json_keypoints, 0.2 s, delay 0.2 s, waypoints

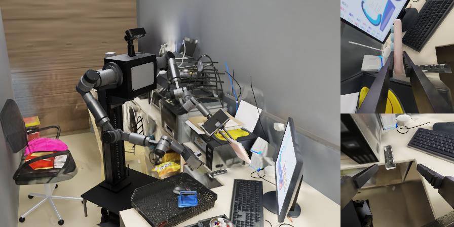R 593 -98 85, 48 59 -66, 76 -65 -3, 79. L 676 43 216, 75 6 -65, -41 -74 -54, 15. Camera 1286 -1482 964, -52 78 -34, 83 56 0
{"right": {"points": [535.8, -168.0, 163.8, 555.2, -65.7, 86.4, 630.4, -129.8, 83.5]}, "left": {"points": [585.2, 35.8, 294.8, 668.5, 29.9, 206.8, 683.0, 55.9, 225.9]}}

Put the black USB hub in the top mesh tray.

{"right": {"points": [539.6, -133.9, 129.1, 554.6, -30.5, 52.1, 634.0, -89.6, 51.8]}, "left": {"points": [584.9, 34.9, 295.1, 670.8, 34.5, 210.7, 679.1, 49.6, 221.5]}}
